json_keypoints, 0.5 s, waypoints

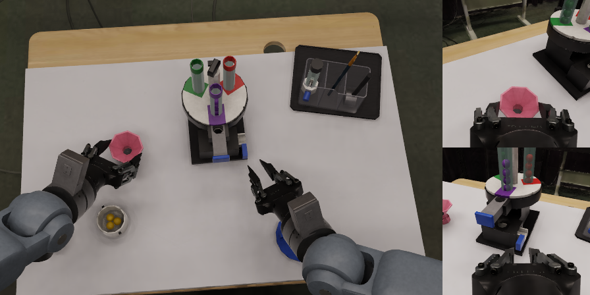R 495 -46 66, 75 31 -58, 38 -92 0, 24. L 553 210 52, 62 -35 -71, -49 -87 0, 65. Camera 175 44 1147, 32 -2 -95, -7 -100 0
{"right": {"points": [404.6, -83.4, 135.1, 486.6, -25.3, 65.9, 503.5, -66.0, 65.8]}, "left": {"points": [479.1, 251.4, 136.6, 532.8, 173.0, 52.1, 573.9, 247.0, 51.9]}}

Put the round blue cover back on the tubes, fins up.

{"right": {"points": [378.6, -199.8, 138.3, 413.8, -112.2, 61.0, 450.6, -137.4, 62.1]}, "left": {"points": [448.5, 268.7, 186.0, 497.9, 182.7, 101.4, 547.6, 271.8, 101.4]}}
